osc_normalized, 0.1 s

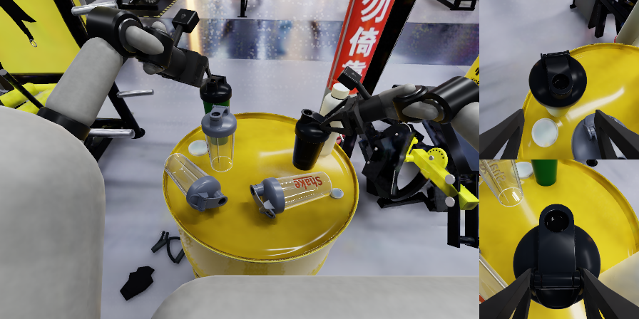R 567 -171 175, 39 68 -62, 86 -50 0, 43. L 630 163 272, 70 -36 -62, -46 -89 -1, 63. Base. Camera 63 59 545, 70 0 -71, 0 -100 1

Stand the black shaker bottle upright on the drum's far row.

[-0.004, 0.000, -0.006, 0.000, 0.000, 0.000, 1.00, 0.000, 0.000, 0.000, 0.000, 0.000, 0.000, -0.42, 0.000, 0.000, 0.000]
